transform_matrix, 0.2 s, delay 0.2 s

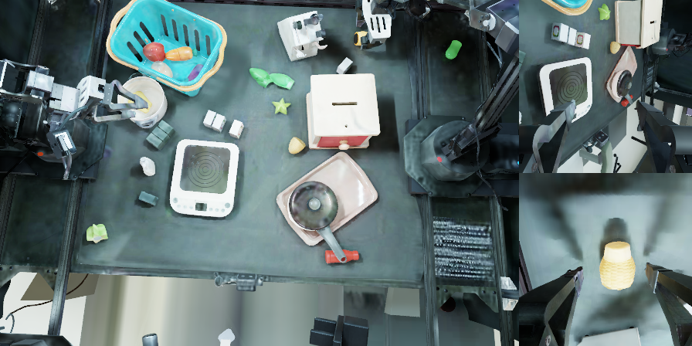R 324 -270 24, 0 -1 -100, -99 -11 0, 62. L 5 229 235, -2 -79 -61, -3 -61 79, 62. Camera -269 -26 942, 22 1 -98, 5 -100 0
right matrix: 0.110 -0.994 -0.001 0.324 -0.994 -0.110 -0.008 -0.270 0.008 0.002 -1.000 0.024; gripper: 0.062
left matrix: 1.000 -0.026 -0.016 0.005 -0.029 -0.611 -0.791 0.229 0.011 0.791 -0.612 0.235; gripper: 0.062

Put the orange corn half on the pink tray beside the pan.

right matrix: 0.109 -0.994 -0.014 0.321 -0.994 -0.109 -0.016 -0.272 0.014 0.016 -1.000 0.020
left matrix: 1.000 -0.026 -0.015 0.005 -0.027 -0.611 -0.792 0.229 0.012 0.792 -0.611 0.235
